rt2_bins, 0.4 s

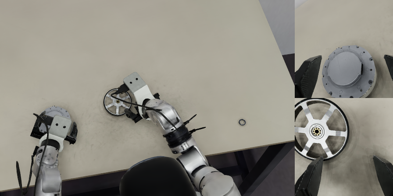R 401 -86 26, 62 17 -77, 28 -96 1, 71. L 410 143 70, 84 -35 -42, -51 -77 -39, 82. Camera -120 73 1061, 45 -17 -88, -35 -94 0

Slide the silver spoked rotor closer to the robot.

0 128 128 128 128 128 128 37 128 128 128 128 128 128 0
